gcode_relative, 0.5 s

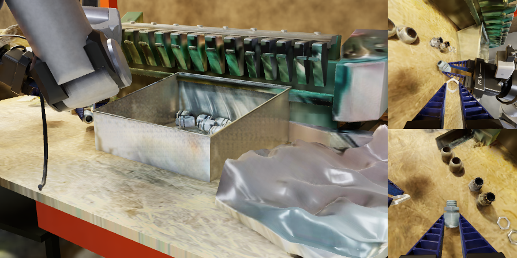R 383 60 31, 32 50 -81, 84 -54 0, 27. L 346 123 93, 47 -75 -46, -5 -55 84, 26. Camera -369 -795 344, 78 55 -30, 58 -82 0

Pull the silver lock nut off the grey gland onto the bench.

T1 G91 G1 X0.2 Y-0.6 Z-7.7 A-0.1 B0.6 C-0.4 S44.5
T2 G91 G1 X-5.5 Y0.5 Z-3.4 A7.9 B-5.9 C-5.5 S18.6
